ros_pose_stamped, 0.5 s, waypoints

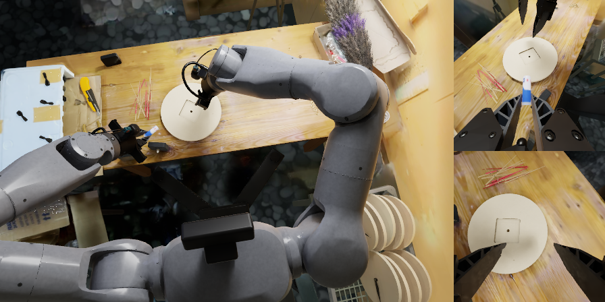R 478 -5 371, 18 30 -94, 86 -52 0, 81. L 354 193 397, 36 -44 -82, -85 -52 -9, 15. Camera 97 -17 1287, 19 -3 -98, -15 -99 0
right_pose: {position: {x: 0.4781, y: -0.0045, z: 0.3712}, orientation: {x: -0.857, y: -0.483, z: -0.156, w: 0.086}}
right_gripper: {position: 0.0815}
left_pose: {position: {x: 0.3542, y: 0.1928, z: 0.3972}, orientation: {x: 0.826, y: -0.477, z: 0.280, w: 0.105}}
left_gripper: {position: 0.0145}

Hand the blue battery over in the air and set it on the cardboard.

right_pose: {position: {x: 0.4894, y: -0.0011, z: 0.3569}, orientation: {x: -0.862, y: -0.477, z: -0.153, w: 0.082}}
right_gripper: {position: 0.0826}
left_pose: {position: {x: 0.3122, y: 0.3350, z: 0.3804}, orientation: {x: 0.939, y: -0.137, z: 0.310, w: -0.066}}
left_gripper: {position: 0.0000}
